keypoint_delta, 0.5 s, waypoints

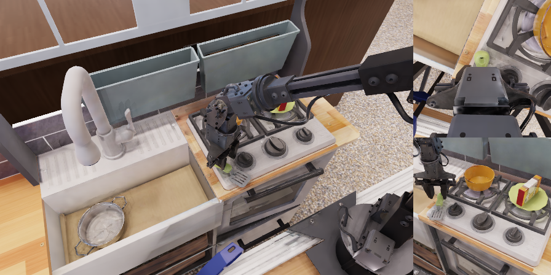R 37 451 300, 1 100 -1, 62 0 78, 29. Camera 491, 0 79 61, 100 0 0

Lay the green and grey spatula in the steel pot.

R499524502519500522483500477
